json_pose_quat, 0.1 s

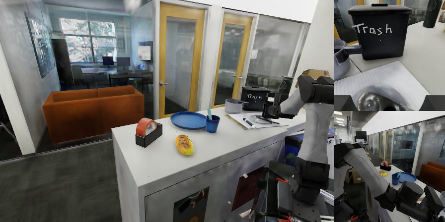R 158 -518 42, 29 -92 -28, -95 -30 1, 35. Camera 197 624 434, 49 -79 -37, -85 -53 2
{"arm": {"position": [0.158, -0.518, 0.042], "rotation": [0.358, 0.646, -0.471, 0.482], "gripper": 0.035}}

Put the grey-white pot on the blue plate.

{"arm": {"position": [0.160, -0.518, 0.072], "rotation": [0.356, 0.648, -0.471, 0.481], "gripper": 0.036}}
